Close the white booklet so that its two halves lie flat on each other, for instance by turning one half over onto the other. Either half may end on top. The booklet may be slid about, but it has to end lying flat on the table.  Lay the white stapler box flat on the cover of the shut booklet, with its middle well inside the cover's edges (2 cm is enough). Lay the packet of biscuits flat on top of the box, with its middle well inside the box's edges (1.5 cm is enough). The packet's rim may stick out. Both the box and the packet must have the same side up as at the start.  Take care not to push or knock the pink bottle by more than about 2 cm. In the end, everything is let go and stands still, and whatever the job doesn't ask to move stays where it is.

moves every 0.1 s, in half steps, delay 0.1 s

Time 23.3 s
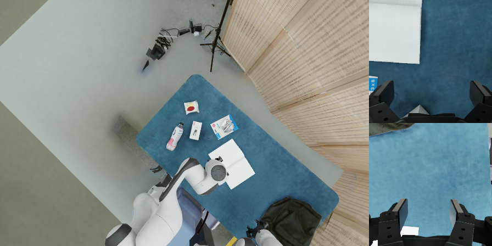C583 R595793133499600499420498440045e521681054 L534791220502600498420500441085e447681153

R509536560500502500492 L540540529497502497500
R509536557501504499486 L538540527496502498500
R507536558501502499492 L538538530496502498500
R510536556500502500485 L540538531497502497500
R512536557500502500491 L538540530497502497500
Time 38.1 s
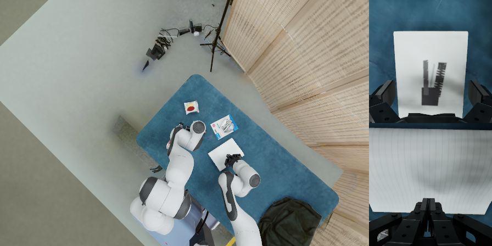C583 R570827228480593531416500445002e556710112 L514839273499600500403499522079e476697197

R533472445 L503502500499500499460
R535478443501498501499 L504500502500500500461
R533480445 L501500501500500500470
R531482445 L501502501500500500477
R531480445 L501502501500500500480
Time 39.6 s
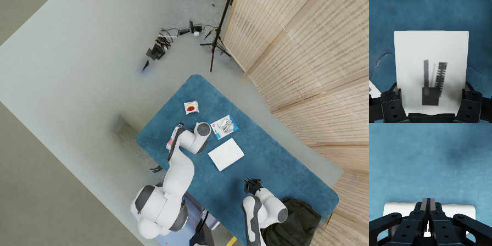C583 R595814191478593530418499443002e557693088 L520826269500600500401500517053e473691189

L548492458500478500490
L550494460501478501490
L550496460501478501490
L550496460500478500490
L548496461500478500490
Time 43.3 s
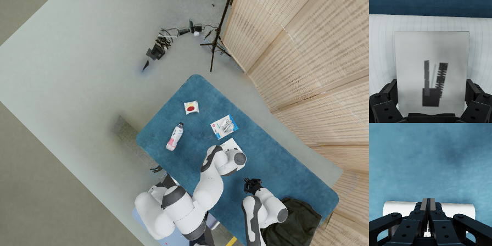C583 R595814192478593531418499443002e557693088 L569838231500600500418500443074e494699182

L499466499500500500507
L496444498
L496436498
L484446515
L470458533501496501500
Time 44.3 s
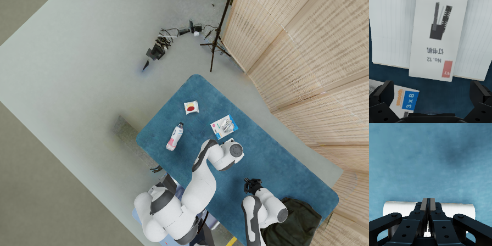C583 R595814192478593531418499443002e557693088 L559822244500600500428500431085e485693181

L462504554500476500500
L460506554500476500500
L462504556501478501500
L464502555500478500500
L462504554500478500500
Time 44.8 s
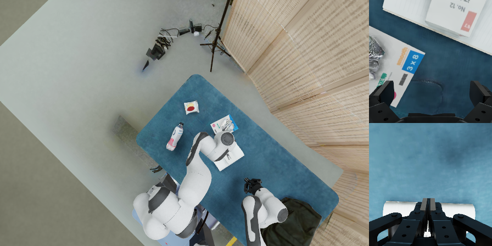C583 R595814192478593531418499443002e557693088 L549822259500600500444500417085e484694185

L461504555499478501500
L461504555500476503500
L465502554500476500500
L462504554500478500500
L461504555500478500500
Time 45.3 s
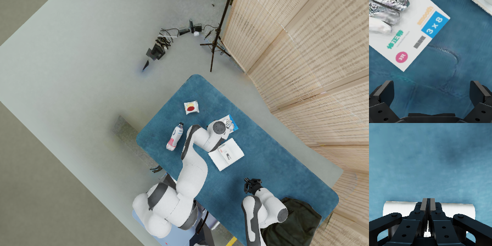C583 R595814192478593531418499443002e557693088 L538823273500600500464500407085e484696190

L461504555499478501500
L462502554499478501500
L461502555499476501500
L462504556500476500500
L462504554500478500500
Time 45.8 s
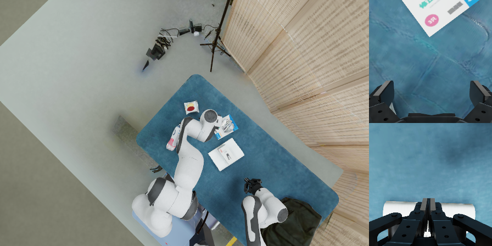C583 R595814192478593531418499443002e557693088 L528824288500600500485500401085e483700196

L462504554500478500500
L461502555499478501500
L462504556499478501500
L462506556499476501500
L462512554500480500500
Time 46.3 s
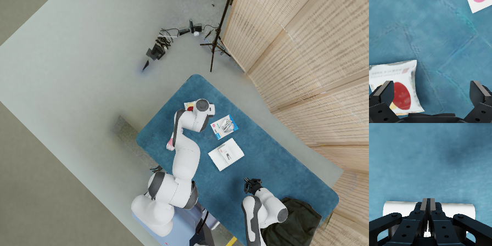C583 R595814192478593531418499443002e557693088 L517824302500600500507500400085e483705203

L461516552500486500500
L479510530500492500500
L485516525
L488520522
L478528529
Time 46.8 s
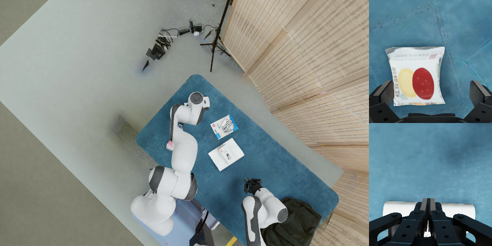C583 R595814192478593531418499443002e557693088 L511827311500600500516500401085e483710209

L485518519
L498512507
L501514501
L496522504
L494520505
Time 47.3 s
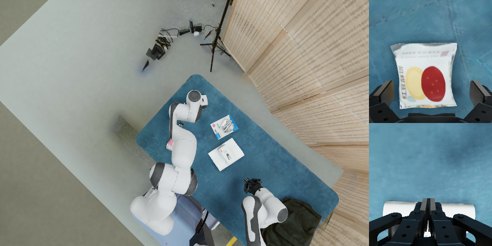C583 R595814192478593531418499443002e557693088 L509832315500600500516500401085e483714213

L497514506
L498512504
L497514506
L496516504
L497508503
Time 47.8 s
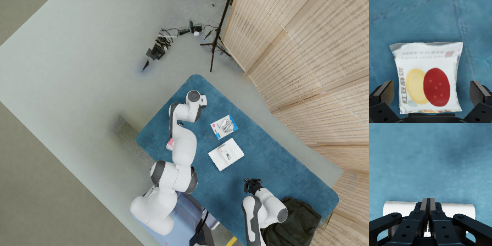C583 R595814192478593531418499443002e557693088 L508837316500600500516500401085e484717214

hold
hold
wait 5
L497506503
L494510503499496501500
L496512504
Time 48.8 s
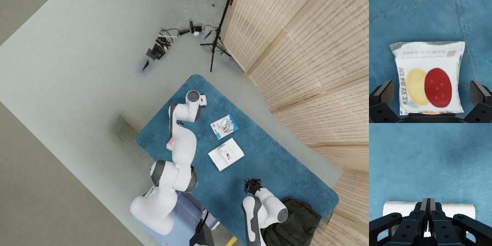C583 R595814192478593531418499443002e557693088 L507838316500600500516500401085e484718215

L498512504500496500500
L500512503
L500512503500496500500
L500514503
L501514504
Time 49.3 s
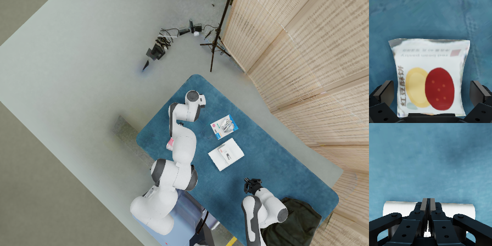C583 R595814192478593531418499443002e557693088 L506841317500600499520499402085e484719216

L500512503
L500514503
L500514503
L503512503
L501514501
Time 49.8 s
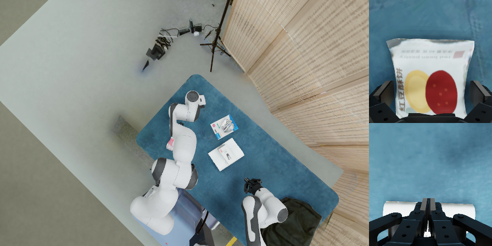C583 R595814192478593531418499443002e557693088 L506844317499600499520499402085e484721217

L501516501
L501516501
L501518501
L501520501
L501522501
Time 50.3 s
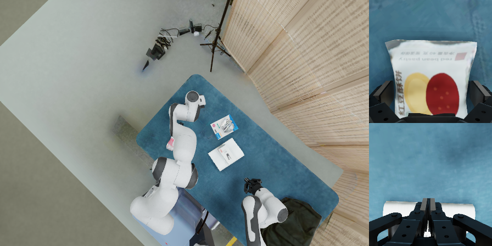C583 R595814192478593531418499443002e557693088 L506846317500600499520499402085e484722218

L500522500
L501522501
L500500500
L500500500
hold
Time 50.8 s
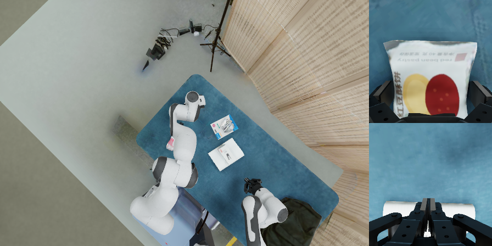C583 R595814192478593531418499443002e557693088 L506847317500600499520499402085e484723218

L499504499
L499504499
L499506499
L499510499
L499512499
L499514499
L500514500
L500514500
L500514500
L500512500
L500512500
L500512500
L500510500500500500479
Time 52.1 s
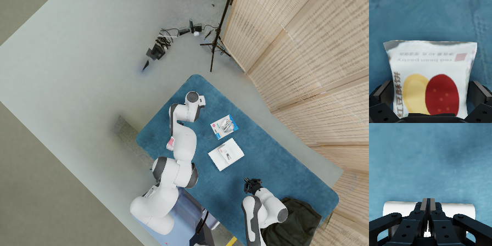C583 R595814192478593531418499443002e557693088 L506847317500600499520499402085e484723218

L500510500500500500479
L500508500500500500480
L499508499499500501481
L499508499499500501481
L499508499500500500481
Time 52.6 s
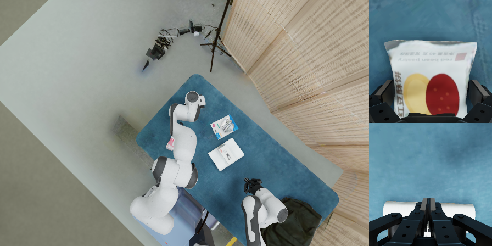C583 R595814192478593531418499443002e557693088 L506847317500600499520499402082e484723218

L499508499
L499508499
L499508499
L499508499
L499508499
L499508499
L499502499
L499498499
L499484499
L499470499
L500446500
L499434499
L503430494499502501490
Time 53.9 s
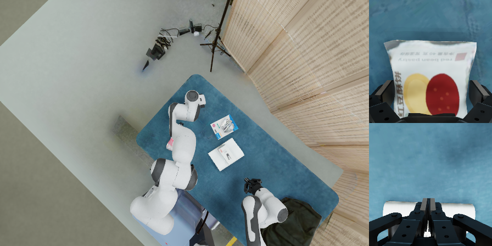C583 R595814192478593531418499443002e557693088 L506839317500600499520499402082e483719216

L505432490
L515440478499512501490
L520446465501520501490
L532462452501520501490
L535474446500520500490
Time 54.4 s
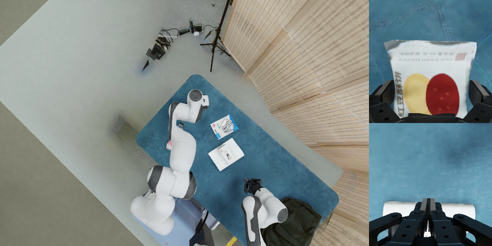C583 R595814192478593531418499443002e557693088 L509825313500600499511499401082e482710210

L538488444500522500490
L536492448501522499490
L536494445503520500490
L538494444501520501490
L538496444500520500490
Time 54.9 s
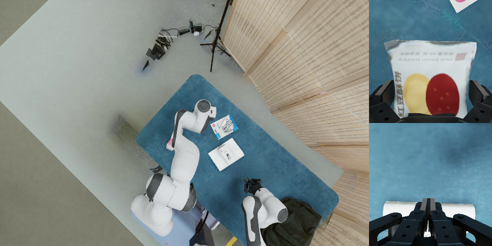C583 R595814192478593531418499443002e557693088 L520821298500600499491499400082e482702201

L538496446500520500490
L536496448501520499490
L539494445501520499490
L539494445500522500490
L536494445501522501490
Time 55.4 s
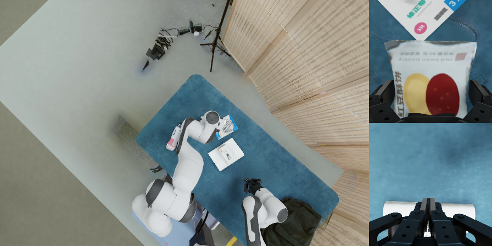C583 R595814192478593531418499443002e557693088 L532820282500600499469499405082e482697194

L538496446501520501490
L538496444501520499490
L538496446501520499490
L536494448501520499490
R488494516510500505499 L538494446500520500490
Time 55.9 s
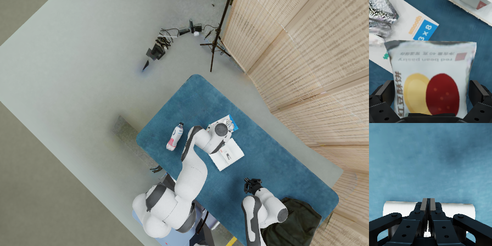C583 R595814192478593531418499443002e557693088 L542820267500600499451499413082e482694188

R477490532519500512499 L539496445500522500490
R473492538523500517499 L538496446501522501490
R479496536522500515499 L538496446500520500490
R479498539522500515499 L539494448501520499490
R474498540522500515499 L539494448501520499490
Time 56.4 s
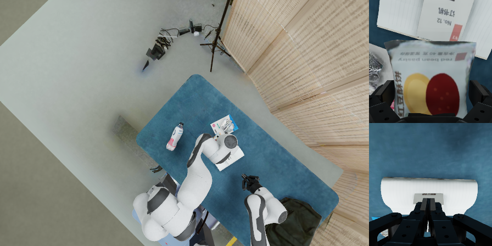C583 R589812199468583545417499444002e560695088 L553819252499600499434499425082e483692183

R476504539522500515499 L538496446500520500490
R476506539523500514499 L539496445500520500490
R476508539523500514499 L536500448500520500490
R477510537522502515499 L538502446501520501490
R486514526514500509499 L533520453500514500490
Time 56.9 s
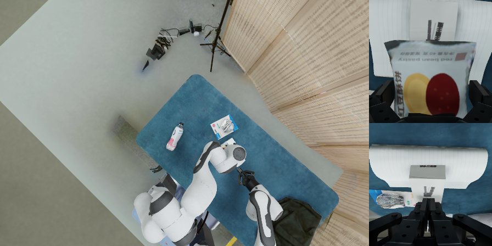C583 R582814209458568560418499443002e568700090 L564819237499600499420499440082e484692179

R494516517 L531534463501506499490
R488514522 L515546486
R477516534 L504542499
R473520544 L500524506
R476518541 L501514504
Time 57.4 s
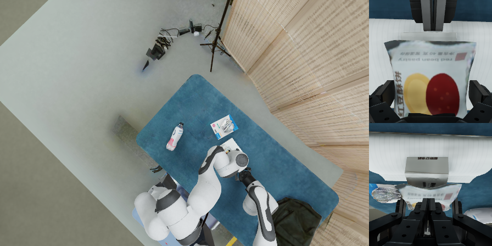C583 R577818216456564563418500443002e572705093 L568829230500600500417500444082e489695180

R484512533 L503508503
R488510525 L503506503
R489510521 L503504503
R491508519
R492506515 L503502503
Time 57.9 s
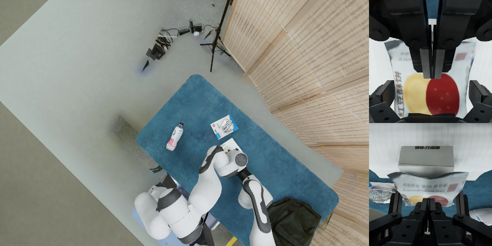C583 R573820223456564563418500443002e573709098 L568831230500600500417500444082e490695181

R495506513
R497506508
R497506508
R497506511
R494508514
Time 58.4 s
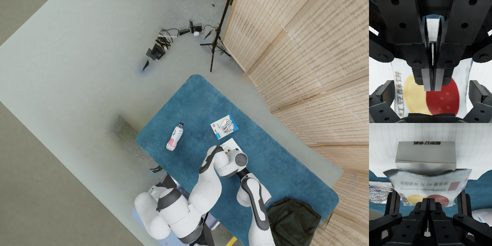C583 R571821225456564563418500443002e573711100 L568831230500600500417500444082e491696181

R495508510
R500504503
hold
hold
hold
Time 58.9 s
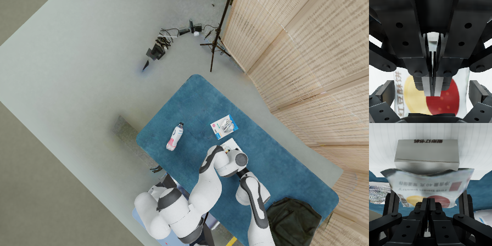C583 R570822227457564563418500443002e573712101 L569831230500600500417500444082e491696181

hold
L500500500500500500514
hold
L500498500
L500496500
L499488499
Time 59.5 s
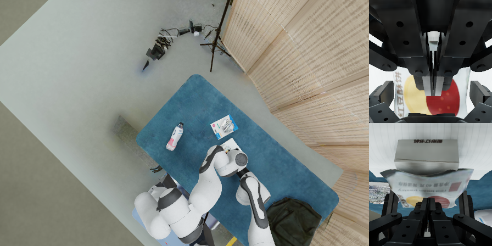C583 R571822227456564563418500443002e573712101 L569831231500600500418500443085e491696181

L499482499
L497476497
L497476497
R503496497 L497470497
R505490493 L497466497
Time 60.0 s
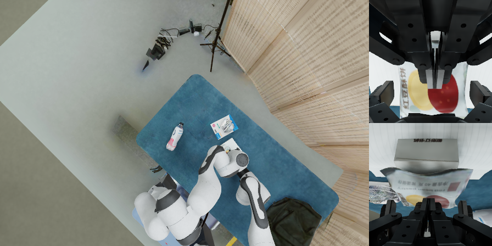C583 R571822227456564563418500443002e573711101 L569826231500600500418500443085e488694179

R515470478 L497448497
R523454463 L497436497
R532444449500500500540 L497428497
R529446446500500500540 L497428497
R514472468500500503540 L497462497
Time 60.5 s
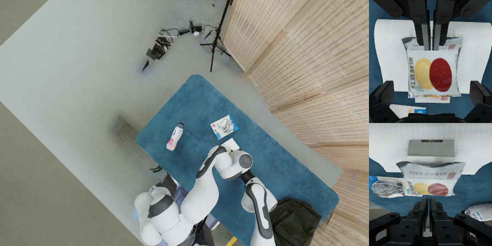C583 R577813219457565563417500444009e570704095 L569811231500600501418500443085e483690176

R500492492500500503540 L497490497
R494506505500500500540 L497508497
R497502503501500499540
R500498500501500499540 L499496499
R500498500501500501539 L497498497
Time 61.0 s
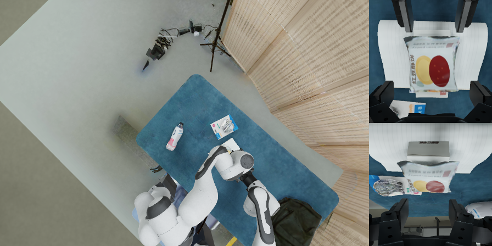C583 R578811216457565563417500444050e568702092 L569808231500600500418500443085e481689174

R499498501500500500531
R499500501500500500522
R500500500500500500514
R500500500500500500506
hold
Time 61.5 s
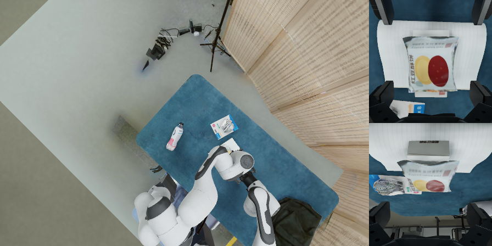C583 R578810216457564563418500443085e569701092 L568808230500600500418500443085e480688174

hold
hold
hold
hold
hold
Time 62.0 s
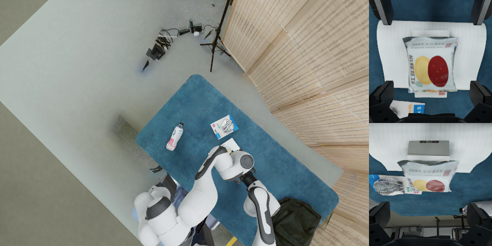C583 R578810216457564563418500443085e569701092 L568808230500600500418500443085e480688174

hold
hold
hold
hold
hold
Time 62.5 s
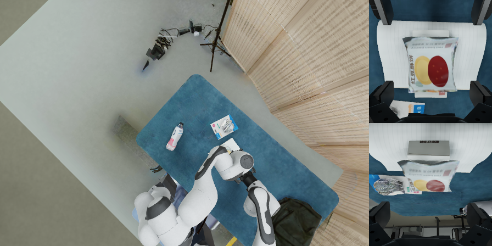C583 R578810216457564563418500443085e569701092 L568808230500600500417500443085e480688174

hold
hold
hold
hold
hold
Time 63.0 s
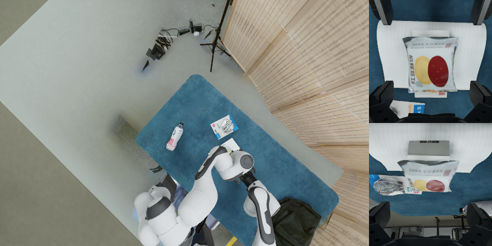C583 R578810216457564563418500443085e569701092 L568808230500600500417500443085e480688174

done
